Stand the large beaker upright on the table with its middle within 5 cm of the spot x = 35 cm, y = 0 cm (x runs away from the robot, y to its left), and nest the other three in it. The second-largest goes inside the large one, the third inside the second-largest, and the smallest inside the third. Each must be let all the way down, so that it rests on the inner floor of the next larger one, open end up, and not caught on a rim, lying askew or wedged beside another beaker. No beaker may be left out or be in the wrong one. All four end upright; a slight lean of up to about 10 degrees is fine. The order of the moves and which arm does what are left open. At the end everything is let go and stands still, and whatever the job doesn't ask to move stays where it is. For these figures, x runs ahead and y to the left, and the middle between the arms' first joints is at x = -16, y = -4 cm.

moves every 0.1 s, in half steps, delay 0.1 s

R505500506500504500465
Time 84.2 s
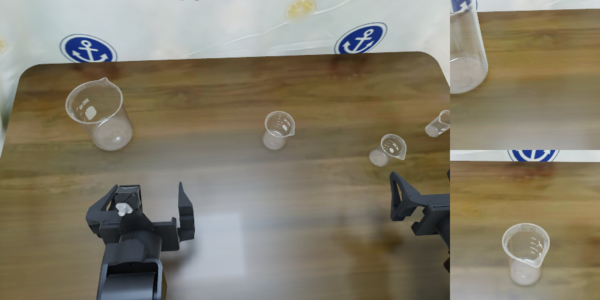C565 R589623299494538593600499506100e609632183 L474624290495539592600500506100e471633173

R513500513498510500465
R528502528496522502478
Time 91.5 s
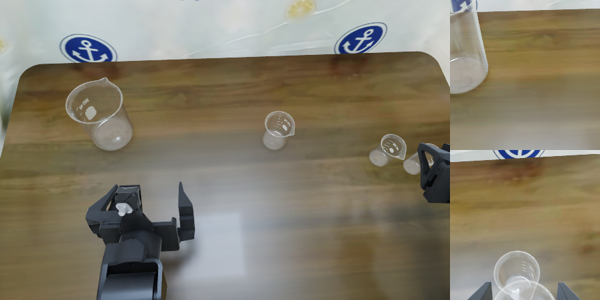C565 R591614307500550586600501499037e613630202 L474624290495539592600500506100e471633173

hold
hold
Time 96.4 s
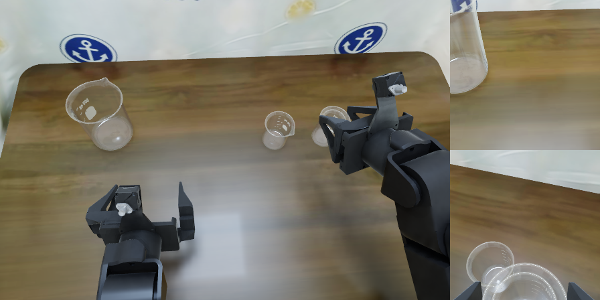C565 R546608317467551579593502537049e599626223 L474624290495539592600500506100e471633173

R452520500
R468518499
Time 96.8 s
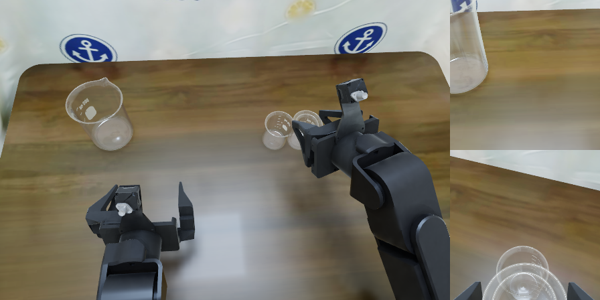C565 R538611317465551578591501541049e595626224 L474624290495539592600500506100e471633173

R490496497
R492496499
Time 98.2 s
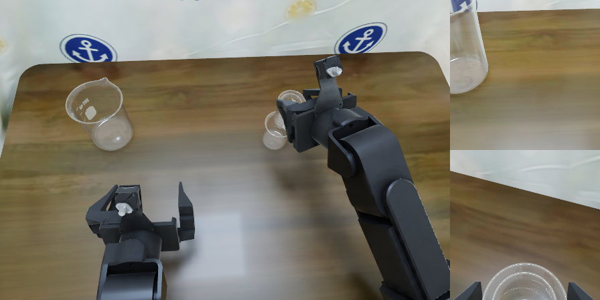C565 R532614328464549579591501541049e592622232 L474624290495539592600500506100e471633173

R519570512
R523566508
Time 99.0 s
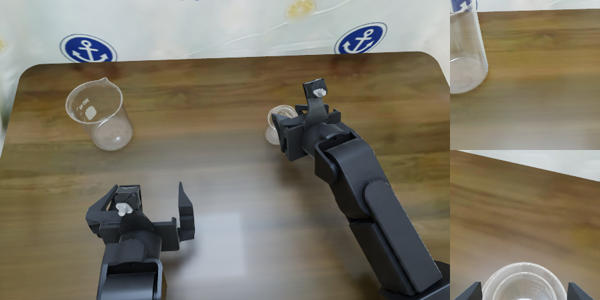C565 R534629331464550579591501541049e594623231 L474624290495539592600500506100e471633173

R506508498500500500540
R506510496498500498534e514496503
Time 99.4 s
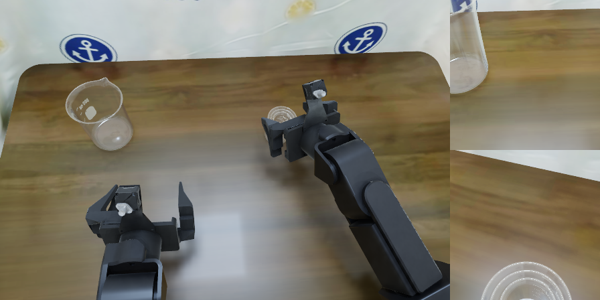C565 R534630331464550579591501541090e595622231 L474624290495539592600500506100e471633173

R505492490488502495500
R499478484477500490500
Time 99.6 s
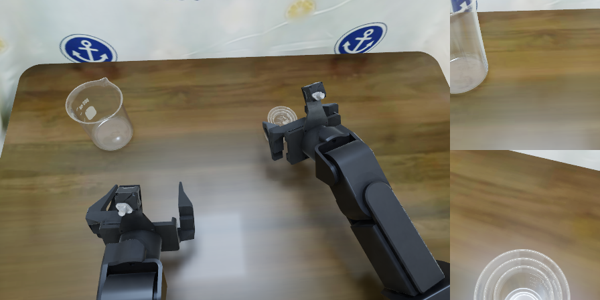C565 R535632330466555576591500541091e596622231 L474624290495539592600500506100e471633173

R494464477467500485500
R489444483465498485500
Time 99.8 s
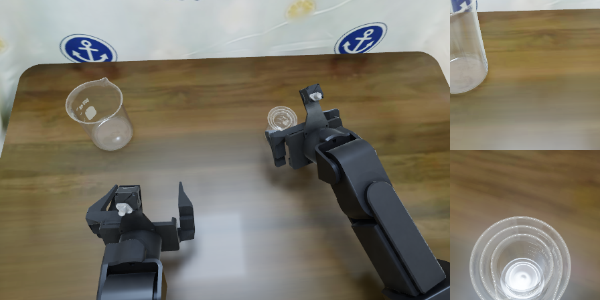C565 R537635326470568567592500540091e596621233 L474624290495539592600500506100e471633173

R481436486463496485500
R477448488467498487500 L491502507504496500500
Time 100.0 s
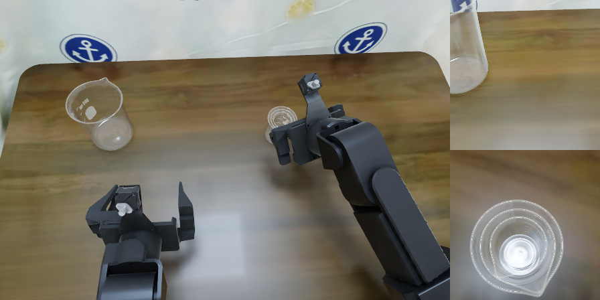C565 R538632324476580556592500540091e595619237 L474624290495539592600500506100e471633173

R477458492471498490500e487450563 L485504517508492503500
R480480496473498490500e495450558 L465514537514482503500
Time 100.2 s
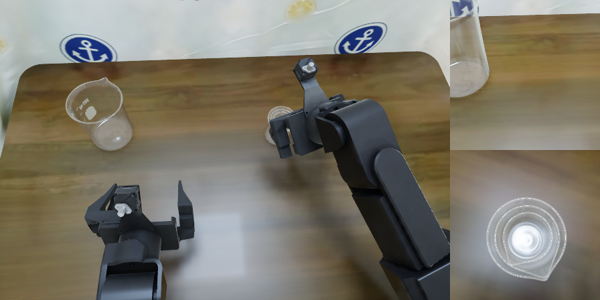C565 R536627322479587545591501540091e592614243 L474623291494536593600500507100e471633174

R489486507481498486500 L451522556520474504500
R499496518473500486500 L448530566522470504500
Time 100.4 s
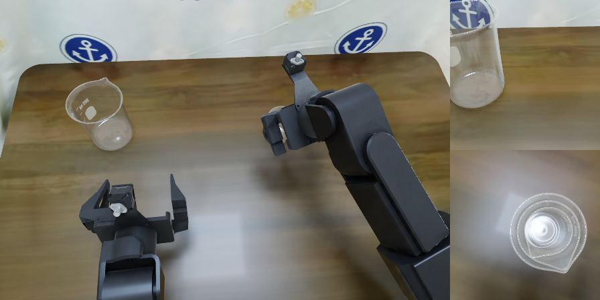C565 R534625321482591537591501542091e592609249 L469623295486529595599502514100e472633175

R490504521465500485500 L448540566520470504500
R524500546477500466500 L457546555514476501500
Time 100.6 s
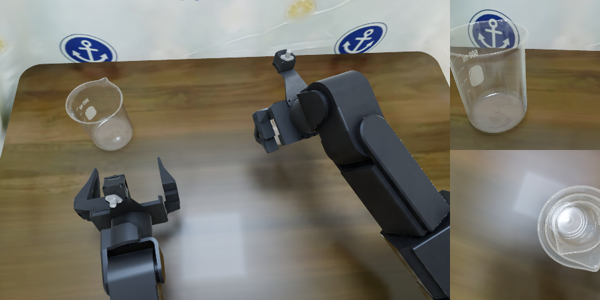C565 R530625320481595524590507543091e594601256 L463624301475518595597502525100e475633180

R517508538474504478500e485386567 L464542547512480501500
R512518525483504483500 L477532530508486501500
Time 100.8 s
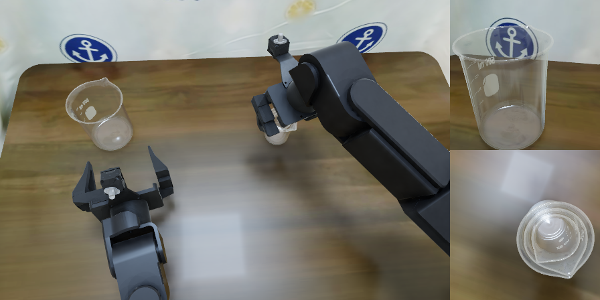C565 R531624325489598515590504543091e595587266 L459627306467511594594501533100e477634185

R510518521491504487500 L490526521502492498500
R499508508494502496500 L499514512e495498514
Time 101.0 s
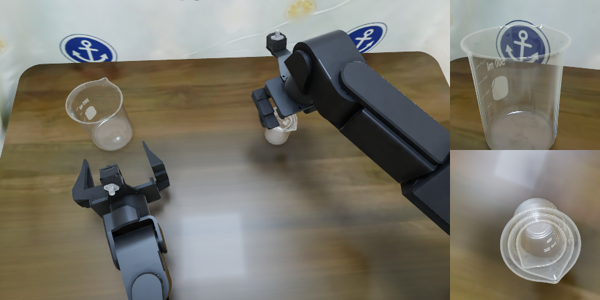C565 R533626327494599510591501542091e593582269 L457629308463509593593501537100e478633187

R494500504e493480509 L499506508e493498509
R492492503e499480508 L505500508
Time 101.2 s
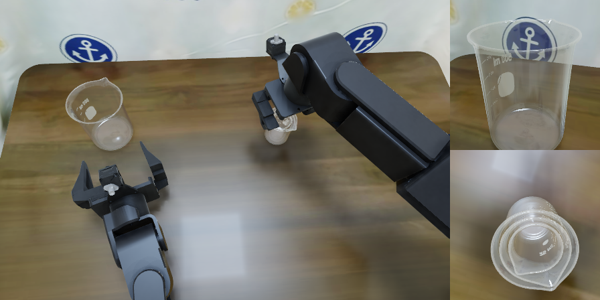C565 R533628327495600508591501541091e592581269 L456631308461509592592500539100e479633188

R500490506 L502498506
R500494504 L500498506
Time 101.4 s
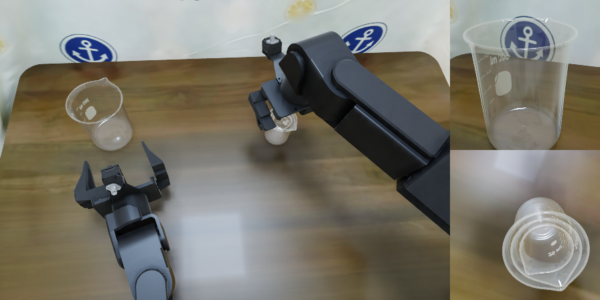C565 R532627327495600507591501542091e592580270 L456631308461509592592500539100e479633188

R500496502 L500498506
R500496502 L500500506
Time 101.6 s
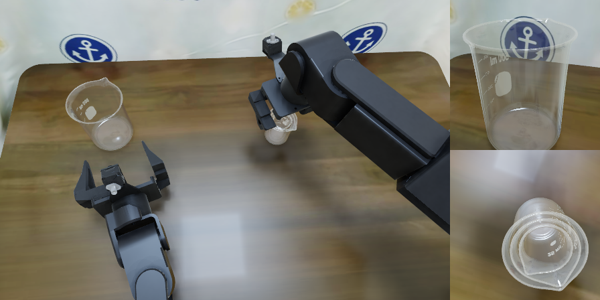C565 R532627327495600508591501542091e592579270 L456631308461509592592500539100e479633188

R500496504
R500496502
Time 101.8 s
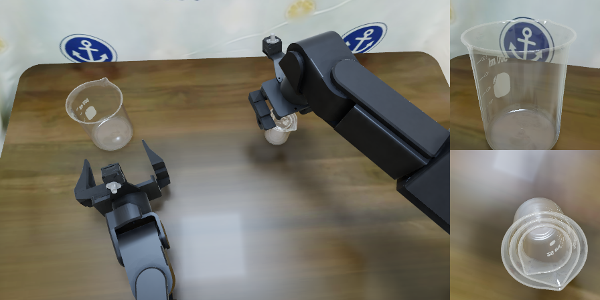C565 R532627327495600508591501542091e592579270 L456631309461509592592500539100e479633189

hold
hold
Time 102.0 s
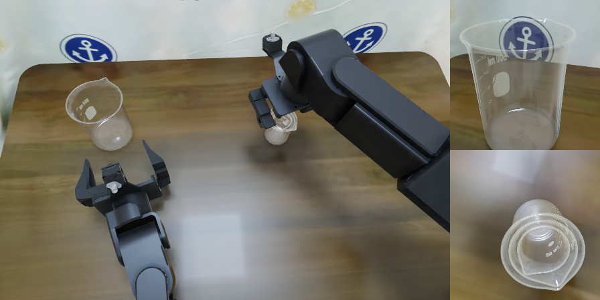C565 R532627327496600508591501542091e592579270 L456631309461509592592500539100e478633189

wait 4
R502504504 L493506513
R503506508 L486512527
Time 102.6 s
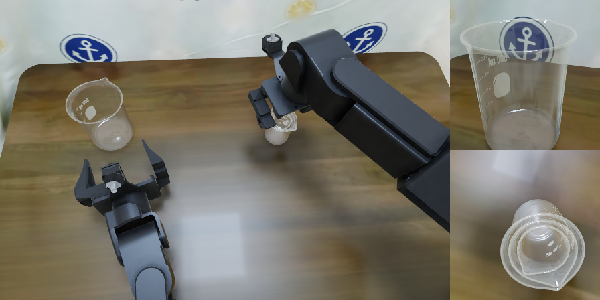C565 R532627327496600509591500542091e592579270 L456631309462509592592500539100e478633189

R509516515 L472522550
R511520519e499476510 L463532563
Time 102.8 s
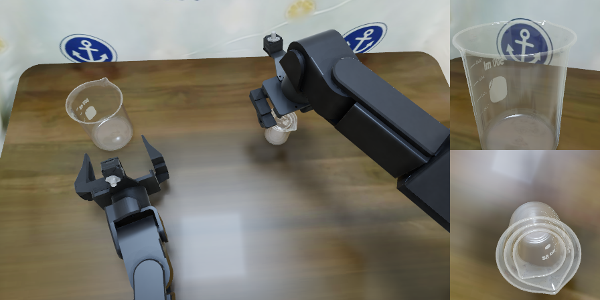C565 R533628329496599509591500542091e592579270 L455632313462508592593500538100e477632193

R509526513e497476510 L461532563
R515524513 L464528553494496500500
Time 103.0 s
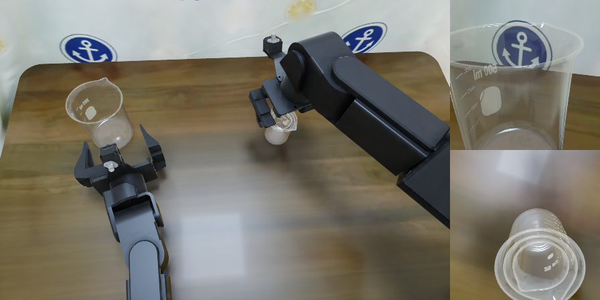C565 R532630329494599508591502542091e591577271 L453633320463507593593500537100e475631199

R513526507 L470520548
R508528501 L472514550
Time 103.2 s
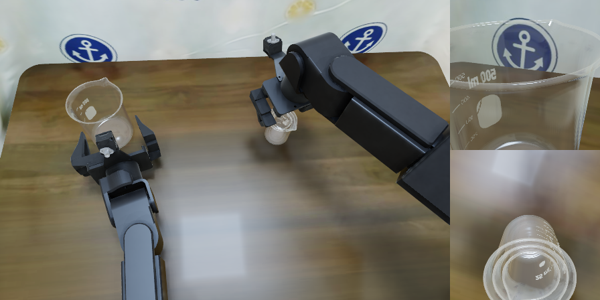C565 R533631331495599509591500542091e591576271 L450635325462508592593501538100e473629205

R500520498 L477508536
R500516496e500488504 L482510521
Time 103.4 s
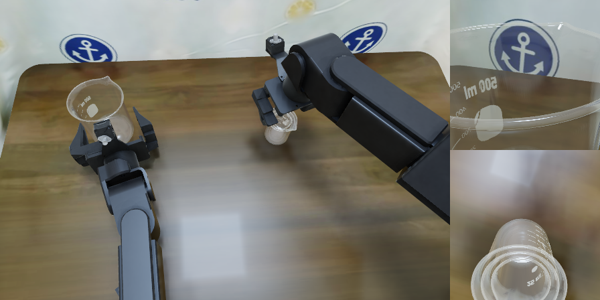C565 R534632332496599510591500541091e591576271 L448635331462508592593501538100e472627209

R496514494e500488504 L490512505
R504506500 L492510499
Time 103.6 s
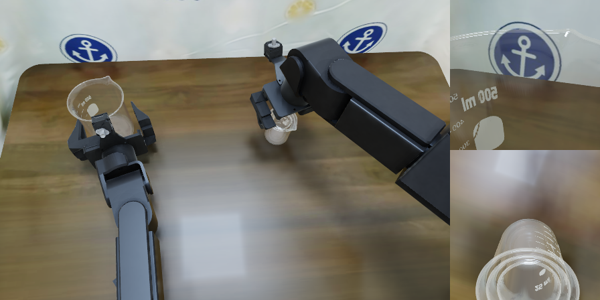C565 R533635330494600508591502542091e590575272 L447635332462509592593501538100e471626212

R503494508 L492502497
R504496504 L492500497
